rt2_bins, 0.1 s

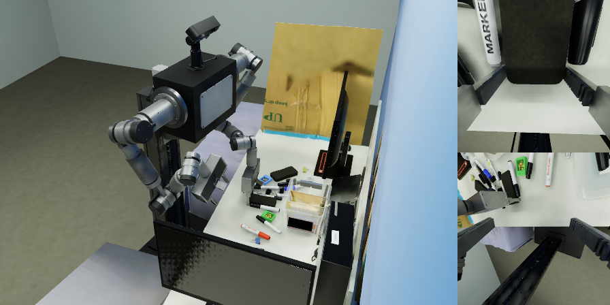R 278 -142 228, 0 53 -84, 0 -84 -53, 91. L 272 107 12, 0 0 -100, 26 -97 0, 65. Base. Camera 981 -1209 1285, -44 70 -56, 85 53 0

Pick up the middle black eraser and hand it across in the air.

0 128 128 128 128 128 128 0 129 128 128 128 128 128 188 128 128 128
